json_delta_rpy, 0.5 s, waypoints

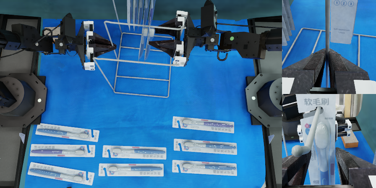R 136 -14 228, 8 100 -3, 100 -9 -2, 32. L 153 113 135, 7 -98 -17, -100 -7 -2, 2. Camera -162 28 768, 24 -1 -97, 0 -100 1

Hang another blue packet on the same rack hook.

{"right": {"position": {"x": -40.0, "y": -50.0, "z": -20.0}, "rotation": {"roll": -12.8, "pitch": 0.1, "yaw": 0.9}}, "left": {"position": {"x": 0.5, "y": -0.1, "z": 0.6}, "rotation": {"roll": 0.1, "pitch": 0.6, "yaw": 0.3}, "grip": 0.00}}
